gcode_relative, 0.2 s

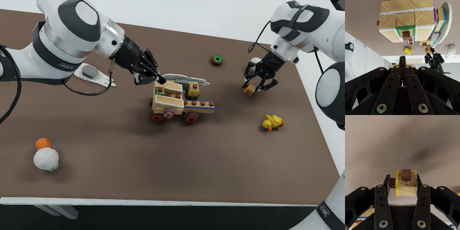R 578 -426 48, -32 37 -87, -54 -83 -15, 43. L 451 -49 197, -10 -80 -60, 99 -12 -1, 0. Camera 8 11 714, 52 -15 -84, -2 -99 16

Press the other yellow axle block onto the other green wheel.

T1 G91 G1 X29.2 Y16.8 Z12.5 A8.0 B-14.1 C6.4 S3.5
